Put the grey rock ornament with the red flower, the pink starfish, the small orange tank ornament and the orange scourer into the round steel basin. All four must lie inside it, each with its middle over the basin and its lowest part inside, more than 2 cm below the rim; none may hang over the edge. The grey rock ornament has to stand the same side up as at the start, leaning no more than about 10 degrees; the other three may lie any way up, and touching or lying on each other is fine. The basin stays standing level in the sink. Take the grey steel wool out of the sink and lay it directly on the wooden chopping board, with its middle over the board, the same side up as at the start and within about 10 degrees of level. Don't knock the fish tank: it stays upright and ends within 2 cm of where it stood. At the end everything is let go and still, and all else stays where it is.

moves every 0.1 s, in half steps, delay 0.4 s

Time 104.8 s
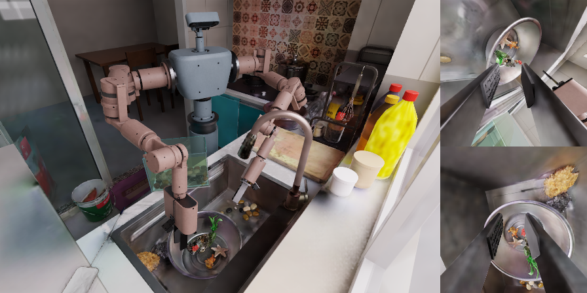C534 R467677361495597475436516575030e414582420 L516677411449565444499434425030e586590513

R432566513507530508500e490538497
R378612527510550515500e480566496
R347632540511558522500e471580498
R352618547508554523500e476574503
R400578537505534516500e482550504
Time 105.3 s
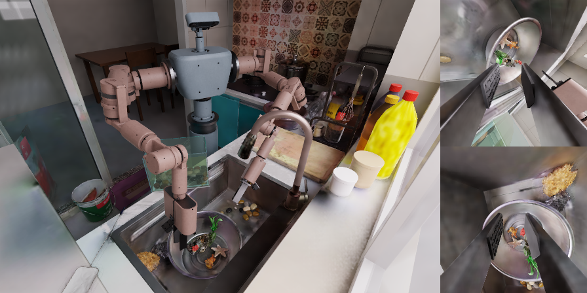C534 R458686364488597479448512584030e412588420 L516677411449565444499434425030e586590513

R459532517503512506500e494522503
R493506505
hold
hold
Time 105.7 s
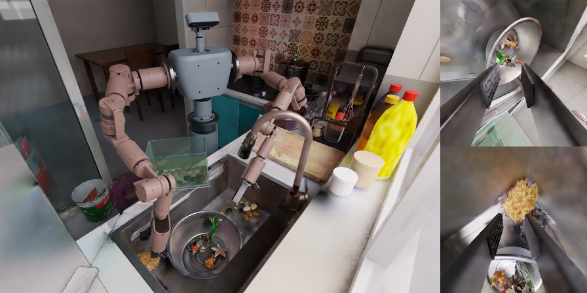C534 R434705371471595490476503597030e408598419 L516677411449565444499434425030e586590513

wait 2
R501502498500500500540
R501506498499500502540
R500508500499500502525
R500508500500500500512
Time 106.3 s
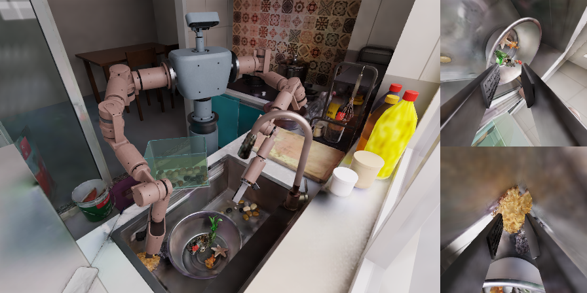C534 R433706371470595491477502597030e408600420 L516677411449565444499434425030e586590513

R498506499
R498506499
R499516497497500501500
R500524496
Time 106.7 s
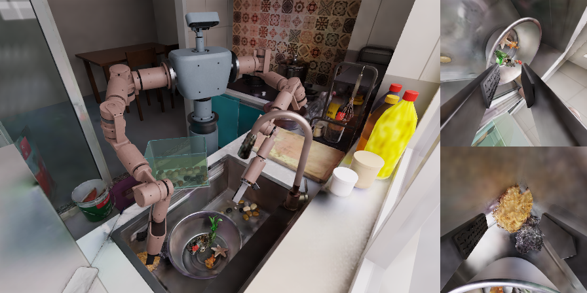C534 R433707371470595491477503597081e408600420 L516677411449565444499434425030e586590513

R499524497
R498516499497498501500
R498516499
R496516498
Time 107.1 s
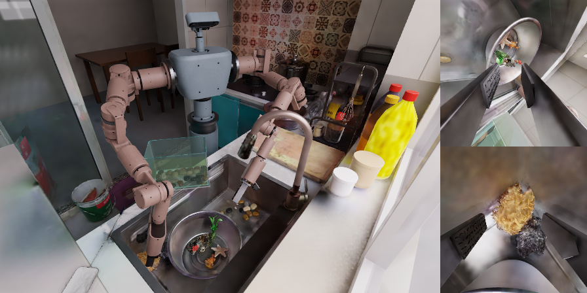C534 R433710370470595489477504597081e409602420 L516677411449565444499434425030e586590513

R498516499
R496516498
R498514499
R498512499
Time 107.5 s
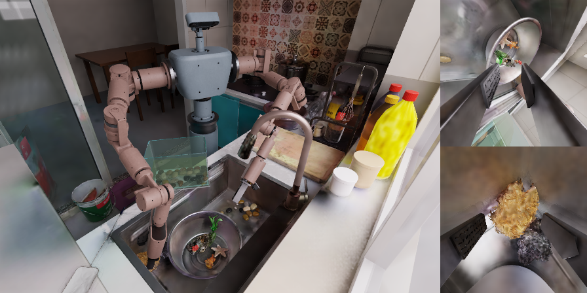C534 R432713370470595488476505597081e410604421 L516677411449565444499434425030e586590513

R498510499
R497510501
R498510499
R498508499
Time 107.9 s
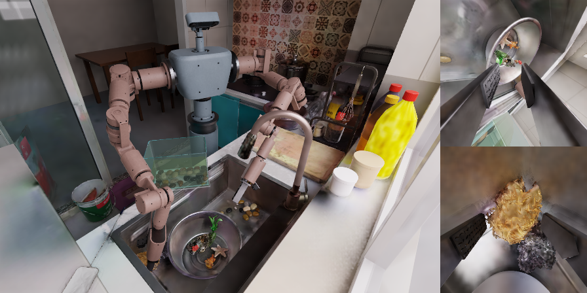C534 R432716370470595488476505597081e411606422 L516677411449565444499434425030e586590513

R498508499
R498506499
R500506500
R500506500
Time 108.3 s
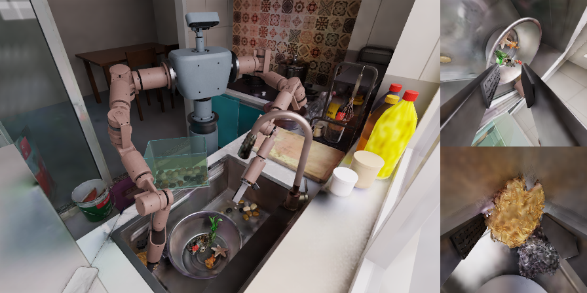C534 R431718370470595488476505597081e411607422 L516677411449565444499434425030e586590513

R498506499
R498506499
R500504500
R500504500
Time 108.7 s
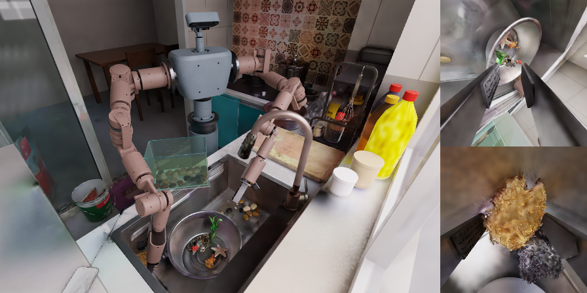C534 R431719370470595488476505597081e412608423 L516677411449565444499434425030e586590513

R498506499
R500506500
R500506500
R501504498
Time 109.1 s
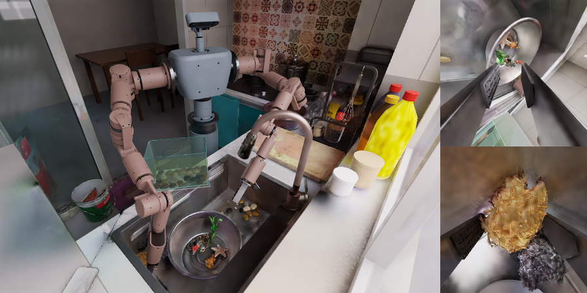C534 R431720369470595488476505597081e412609423 L516677411449565444499434425030e586590513

R498504499
hold
hold
hold
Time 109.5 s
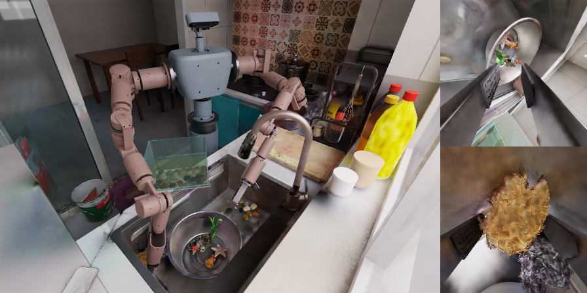C534 R431721369470595488476505597081e413609423 L516677411449565444499434425030e586590513

hold
R500500500500500500495
R501500498500500500495
R501500498500500500489
R502500501500500500489
R502500501500500500489
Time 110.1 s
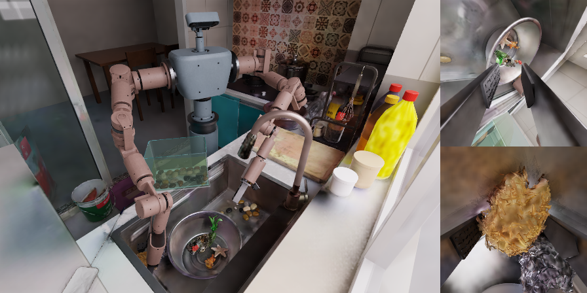C534 R431721369470595488476505597078e413609423 L516677411449565444499434425030e586590513

R500500500500500500489
R500500500500500500489
R500500500500500500489
R500500500500500500489
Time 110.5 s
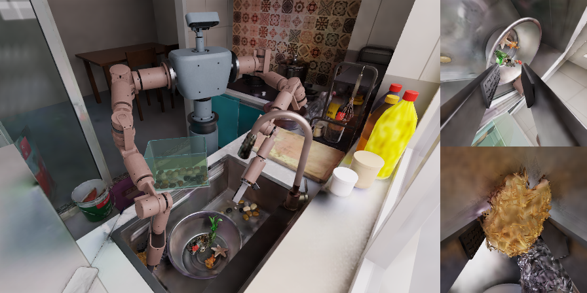C534 R431721369470595488476505597062e413609423 L516677411449565444499434425030e586590513

R500500500500500500495
R500500500500500500495
R504490502500500500495
R507478504500500500505
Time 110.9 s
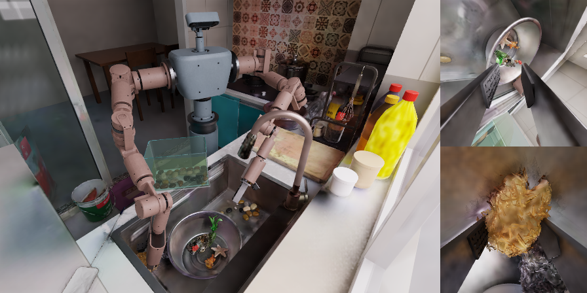C534 R431721369470595488476505597057e413609423 L516677411449565444499434425030e586590513

R508472502
R507472499
R509472500502500501500
R510472503
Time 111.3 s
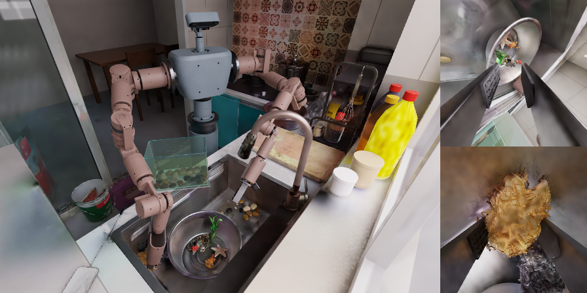C534 R431719370470594488477505597057e413608423 L516677411449565444499434425030e586590513

R510474503
R506478501
R503490499
hold
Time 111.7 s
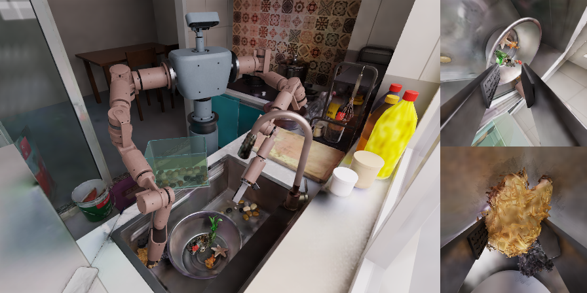C534 R433714370469594489477504597057e412605422 L516677411449565444499434425030e586590513

hold
hold
R510472490499512493500e497484496
R536402463497538476500e487442486
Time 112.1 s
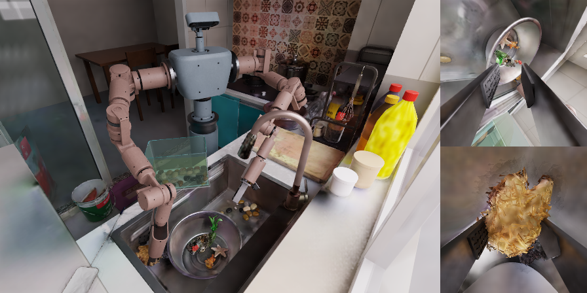C534 R434711370469594489477504597057e411601421 L516677411449565444499434425030e586590513

R566318438495562454500e471396478
R581264430496570441500e456370481
R574262440500560441500e455380491
R550328463500538459500e469420499
R519426485500514484500e484468500
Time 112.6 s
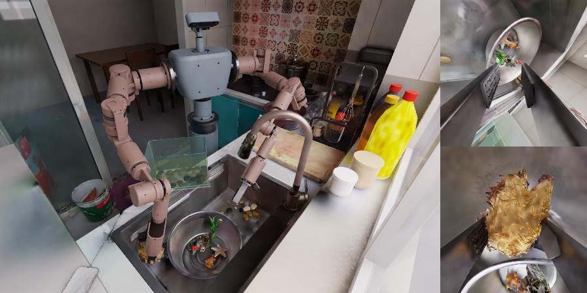C534 R442692365484599494504507600057e409593419 L516677411449565444499434425030e586590513

R502484496
hold
hold
hold
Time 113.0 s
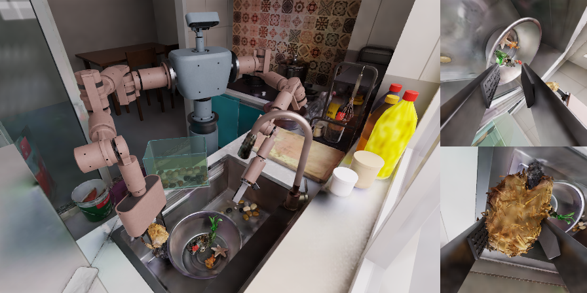C534 R453657356512599494534501594057e402575418 L516677411449565444499434425030e586590513

R505506498e498504499
R521520495495498497500e501510498
R543536492492496493500e501516498
R558554493490494493500e512524500
R580568500488494489500e513530500
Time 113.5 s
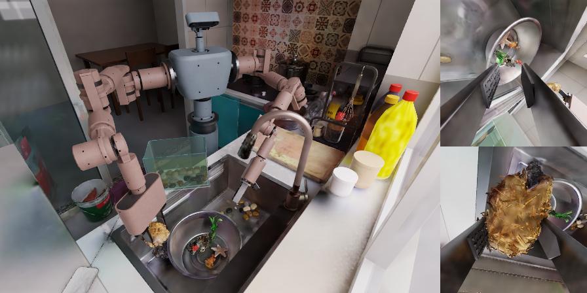C534 R453657356512599494535501594057e403576418 L516677411449565444499434425030e586590513

R591578508487492486500e513536500
R599586519491490484500e519540503
R600592534492492482500e522544505
R600592547494494481500e518544505
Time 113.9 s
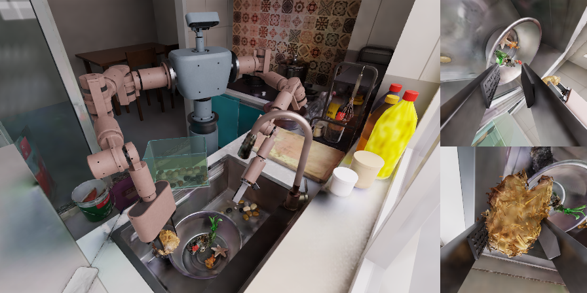C534 R468669354520597486532507594057e405581418 L516677411449565444499434425030e586590513

R592590557497494480500e519544506
R583584561499498481500e519542508
R571576566501500482500e516538509
R558566561502500483500e514534508
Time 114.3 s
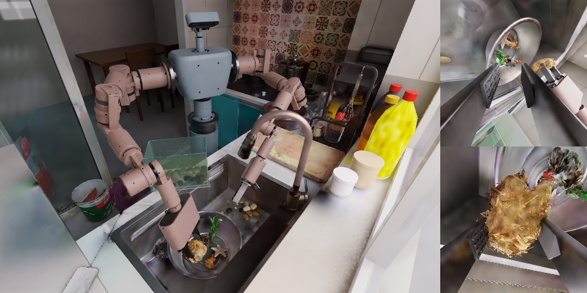C534 R489688361535592481528509595057e409590419 L516677411449565444499434425030e586590513

R542554552502500488500e512528507
R530540541502502492500e511520506
R516524525e507512504
R506508510e502506501
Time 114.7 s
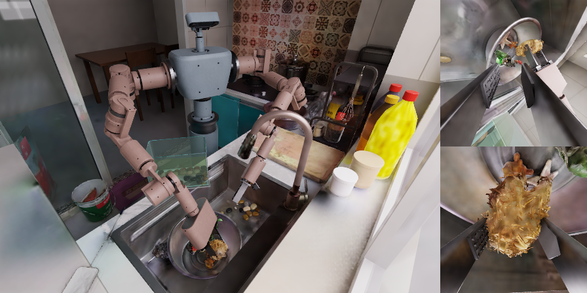C534 R503702373547586482530504595057e412597420 L516677411449565444499434425030e586590513

hold
hold
hold
hold
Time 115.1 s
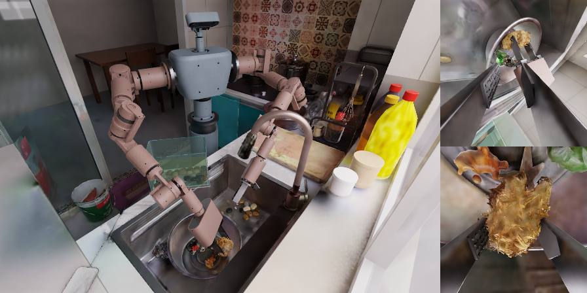C534 R506707378549585482530503595057e413600421 L516677411449565444499434425030e586590513

R500504500
R500508500
R500510500
R499510502
R500508500
R500508500
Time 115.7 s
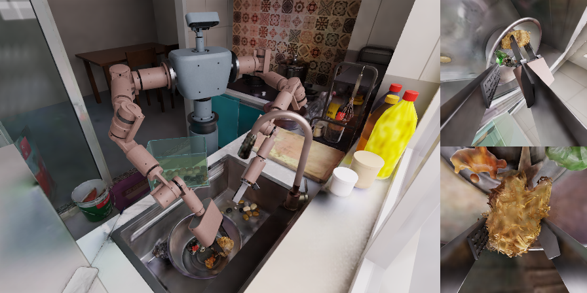C534 R507708378549585482530503595057e413600421 L516677411449565444499434425030e586590513

R502506501
R500506500
R500504500
R499504502
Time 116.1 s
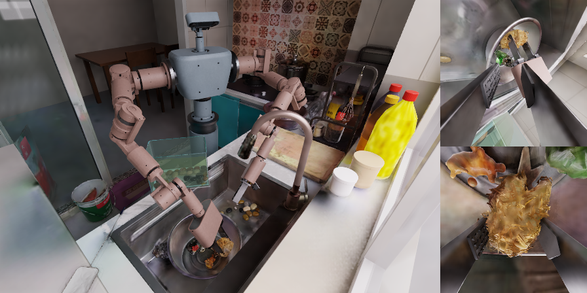C534 R506709378549586482530503595057e413602421 L516677411449565444499434425030e586590513

R500506500
R500506500
R500506500
R500504500
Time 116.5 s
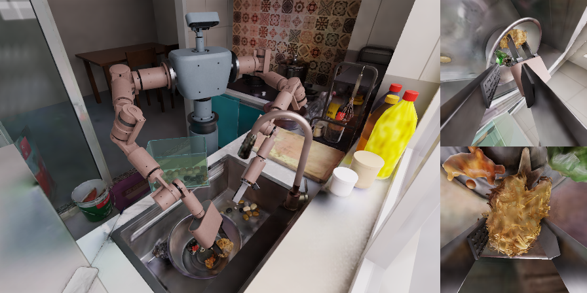C534 R506710378549586482530503595057e414603422 L516677411449565444499434425030e586590513

R499504502e504494500
R499506502e505494498
R500504500
R503502499
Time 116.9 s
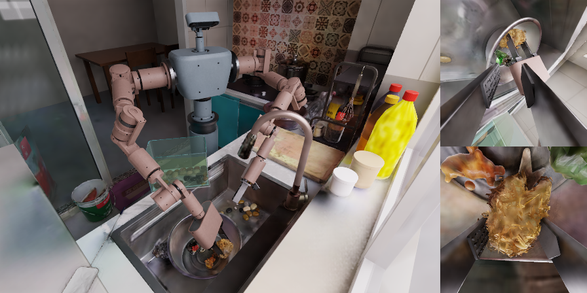C534 R506711378549586482530503595057e414603422 L516677411449565444499434425030e586590513

hold
hold
hold
hold
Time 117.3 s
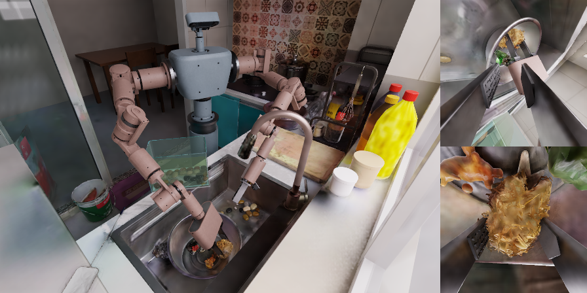C534 R506712378549585482530503595057e415603422 L516677411449565444499434425030e586590513

R500500500498500499518
R500500500498500499518
R500500500500500500507
R500500500
hold
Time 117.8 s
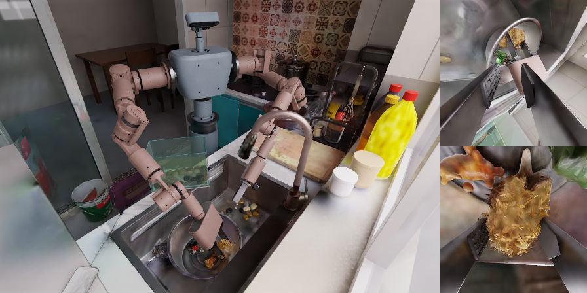C534 R507712378549585481530503595071e415603422 L516677411449565444499434425030e586590513

hold
R495490502
R491480504
R487474502
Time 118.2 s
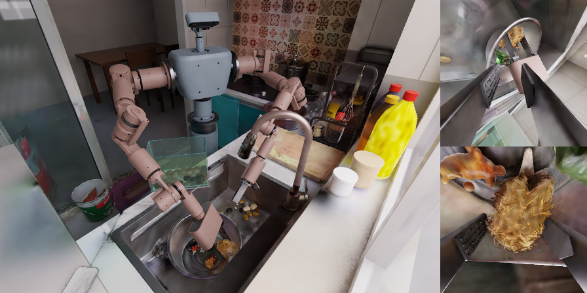C534 R506712378549585482530503595074e414602422 L516677411449565444499434425030e586590513

R487472502
R487472502
R487474502
R487478502
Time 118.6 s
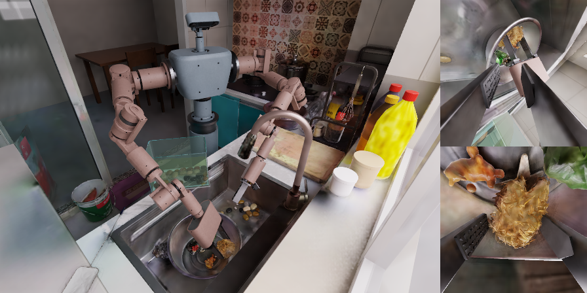C534 R505709379549585482531503595074e412600420 L516677411449565444499434425030e586590513

R494488499
R499496497e504488500
Re507490499
hold
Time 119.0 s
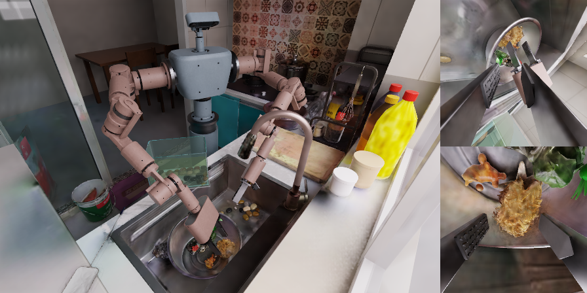C534 R502704380549585482531503595074e410594419 L516677411449565444499434425030e586590513

hold
hold
hold
hold
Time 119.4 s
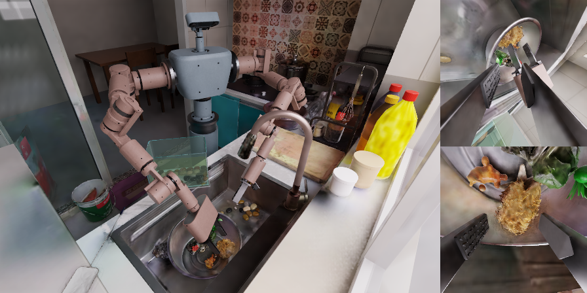C534 R502704380549585482530503595074e410592418 L516677411449565444499434425030e586590513

R488500498501498503500e496496498
R460496490500494512500e490484497
R424488481500490525500e485468494
R394476477501486532500e481456494
R373464474503482536500e474448493
R360454476507484538500e473446495
R364446483508486536500e474448497
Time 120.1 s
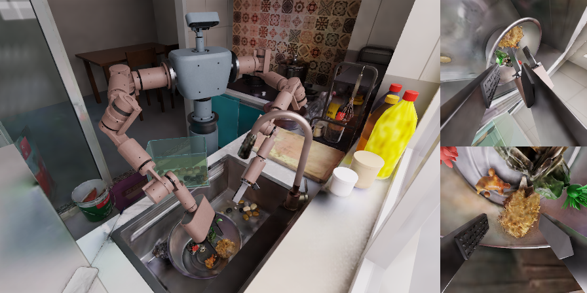C534 R494703379541590485525505597074e408588418 L516677411449565444499434425030e586590513

R378444490509488530500e473454499
R404452496508492523500e479464500
R442468498504496514500e488478500
R480488498e496490500
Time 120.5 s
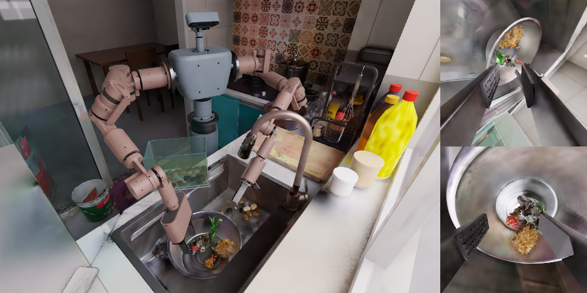C534 R462693376514599494508504600074e403578417 L516677411449565444499434425030e586590513

hold
hold
hold
hold
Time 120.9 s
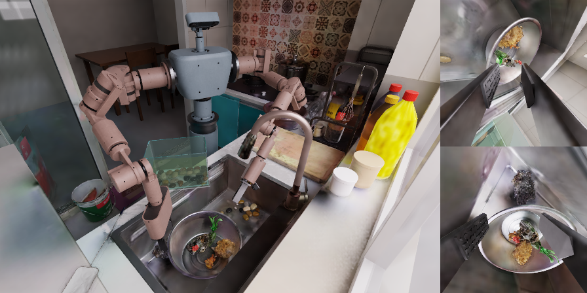C534 R452688374506600497506503600074e400573417 L516677411449565444499434425030e586590513

R481528515506500506500e504518497
R448580542515500515500e511550497
R441590550516500518500e513558498
R469548528509500509500e507532499
R494510506
hold
